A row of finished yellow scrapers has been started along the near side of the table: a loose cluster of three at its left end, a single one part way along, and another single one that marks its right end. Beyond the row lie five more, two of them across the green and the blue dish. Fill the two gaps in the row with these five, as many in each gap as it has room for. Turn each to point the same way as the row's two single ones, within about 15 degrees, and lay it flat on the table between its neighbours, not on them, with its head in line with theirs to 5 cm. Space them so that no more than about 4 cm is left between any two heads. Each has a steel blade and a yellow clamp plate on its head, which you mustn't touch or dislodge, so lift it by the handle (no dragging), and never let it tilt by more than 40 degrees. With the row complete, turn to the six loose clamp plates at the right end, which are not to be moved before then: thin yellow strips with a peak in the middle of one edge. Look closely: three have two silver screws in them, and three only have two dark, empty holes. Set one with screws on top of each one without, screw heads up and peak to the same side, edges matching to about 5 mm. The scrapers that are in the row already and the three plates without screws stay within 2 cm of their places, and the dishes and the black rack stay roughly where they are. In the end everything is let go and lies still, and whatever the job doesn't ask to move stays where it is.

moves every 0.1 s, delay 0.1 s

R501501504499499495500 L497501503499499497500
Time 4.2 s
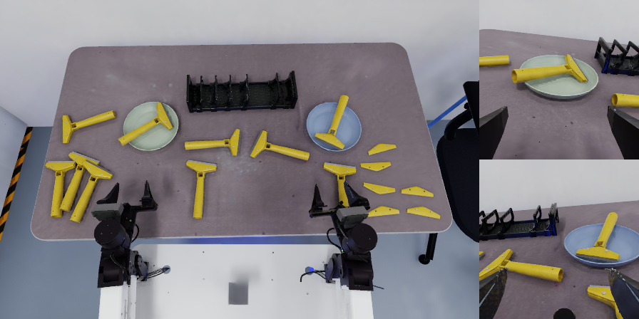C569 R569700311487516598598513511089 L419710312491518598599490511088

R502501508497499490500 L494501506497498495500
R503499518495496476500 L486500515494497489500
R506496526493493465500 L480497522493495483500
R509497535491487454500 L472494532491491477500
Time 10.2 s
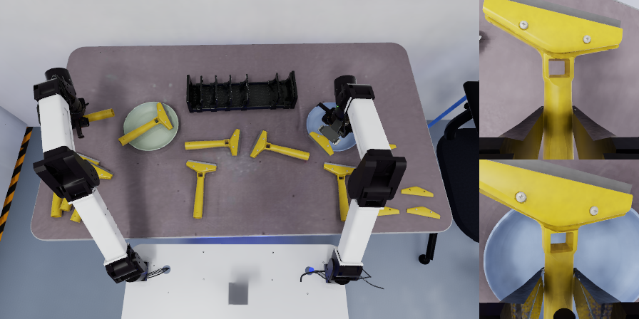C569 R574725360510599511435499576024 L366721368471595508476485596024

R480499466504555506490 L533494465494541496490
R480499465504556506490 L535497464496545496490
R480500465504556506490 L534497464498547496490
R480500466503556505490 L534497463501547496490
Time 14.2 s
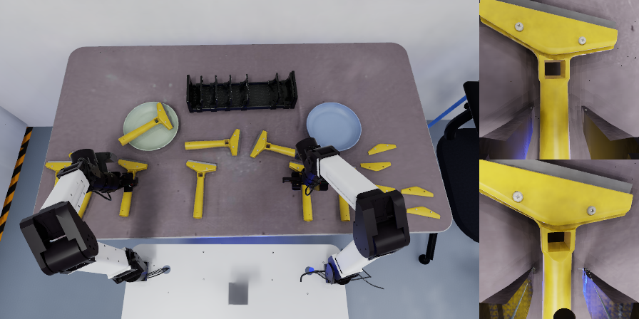C569 R559739321508600494600492498042 L407739318520595526598480500041

R500493500 L498496499
R500485500 L498489499
R498466504501496501500 L500472505500503502500
R495453507500491501500 L502458512501505503500
R488456517499479502508 L507452526501513507507
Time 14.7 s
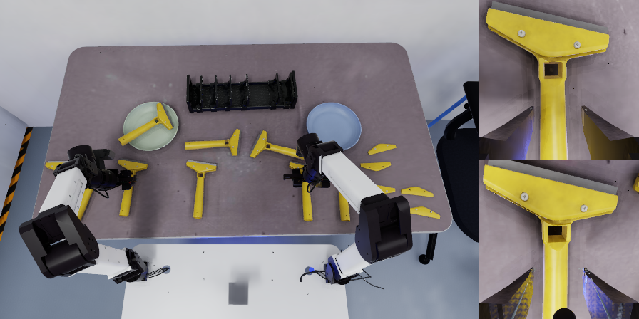C569 R558730323508600495600492500042 L407732319518595526598482498042

R482466523498468502508 L510453536500519511507
R476483531498457503512 L513466550499527515511
R472494537498450503508 L513479556498531517508
R470501541499447503511 L514492560496533518512
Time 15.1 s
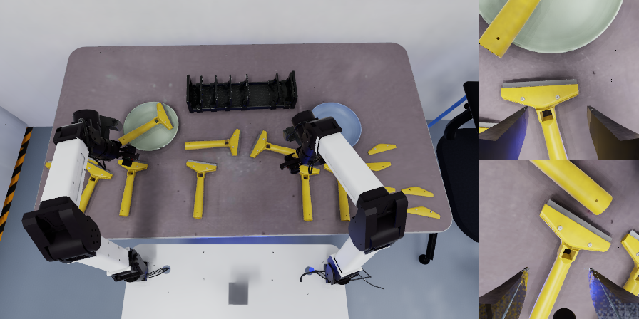C569 R549718335507600498591495541054 L411716338510596525596498471053

R469501542499446504508 L512498561495534518509
R472500537500451503510 L511502554494531516510
R475501531500456503507 L509502545494528514506
R482501520499468502505 L505500528495520510505
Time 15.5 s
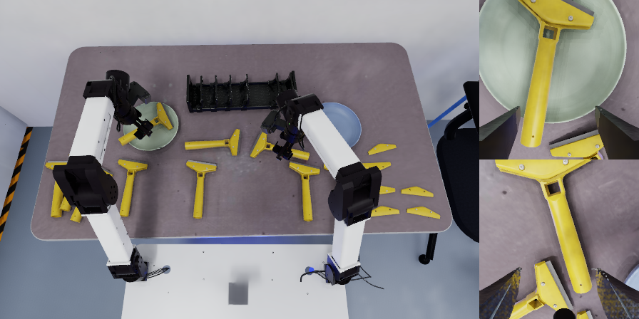C569 R535718351503600503550496586067 L417715362498598520574515435067

R487502512498479502500 L503501515495513506500
R493502503498489502500 L501501505496506503500
R495502499498495502500 L500502499497502501500
R496502498498498502500 L500501497
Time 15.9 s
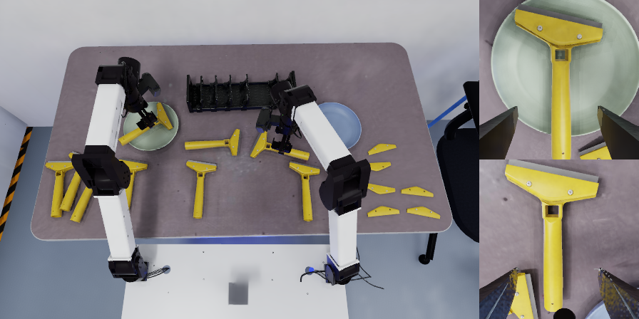C569 R531718355502600503529496596070 L418715369493598517563518424070

R496502498 L500501499
R496502498
R496502498 L500502499
R497501498
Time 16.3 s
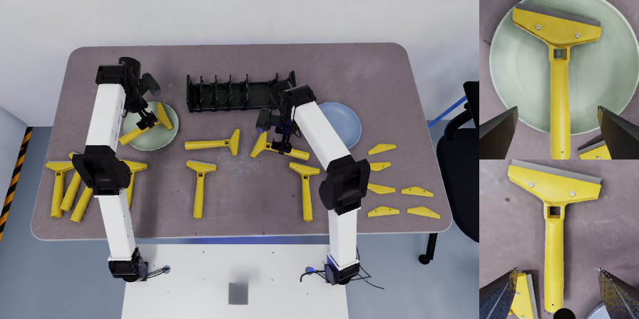C569 R530718355501600503528497596070 L418715369493598516562517424070

R498501499
hold
hold
hold
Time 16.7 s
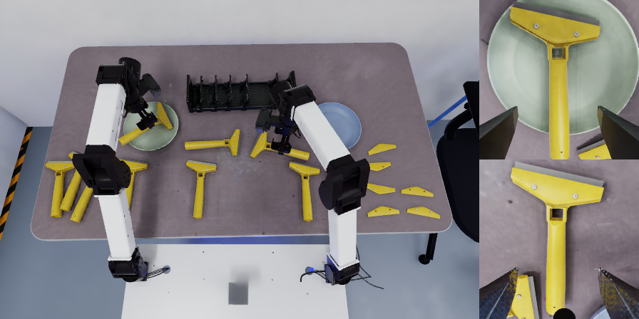C569 R530719355500600502528498596070 L418715369493599516562517424070

hold
R499510500500500500489 L500510501500500500488
R499520500500500499489 L500520502500500501488
R499532500500500499481 L499531504501500501481
R499539502501500500486 L498536506502499501487
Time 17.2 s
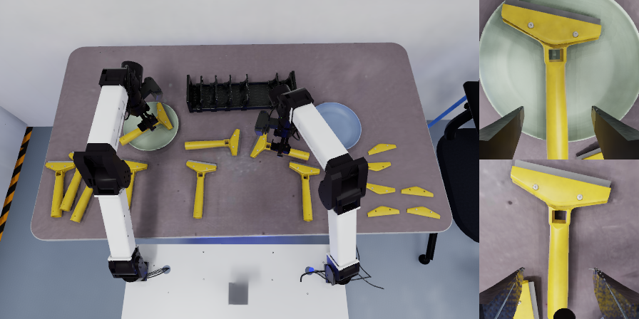C569 R530723354501600501527499596057 L418721368493599514562515423056

R500537503501500500492 L497532507503499501493
R500530504 L497525506503499501500
R500519503 L497518505
R500512502 L498512503
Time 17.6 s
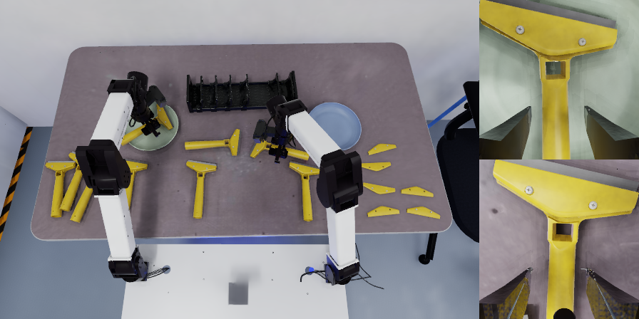C569 R529736354501600501527499596047 L417733370492598516562517424046

R501506502501501500460 L498506501501500500460
R501503501500501500460 L499503500500500500460
R502502500500501499469 L499501500500500500469
R502502500500501499478 L500500500500500500477
